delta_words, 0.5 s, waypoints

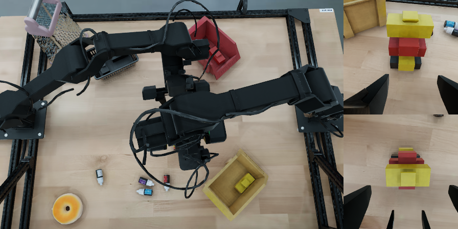R 28 661 110, 0 100 0, -99 0 -13, 79. L 14 720 189, 11 53 -84, -99 -1 -13, 48. Camera 802, -1 97 25, 100 1 0

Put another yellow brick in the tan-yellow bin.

R down 34 away 1 tipaway 0 close 6 L right 9 down 9 near 50 tipaway 0 close 7
